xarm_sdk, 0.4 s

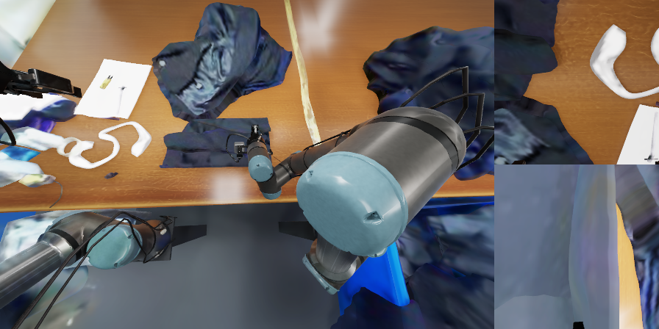R 454 -58 85, 82 -1 -58, 58 -1 82, 9. L 364 442 422, 48 -1 -88, 0 100 -2, 88. Camera 51 7 744, 34 -4 -94, -4 -100 3
right.set_servo_cartesian([454.1, -57.9, 84.6, 125.2, -0.2, 89.3])
right.set_gripper_position(89)
left.set_servo_cartesian([364.3, 442.3, 422.0, -179.0, 28.5, -179.5])
left.set_gripper_position(850)

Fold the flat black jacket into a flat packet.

right.set_servo_cartesian([449.9, -58.4, 79.8, 124.3, -0.2, 89.3])
right.set_gripper_position(0)
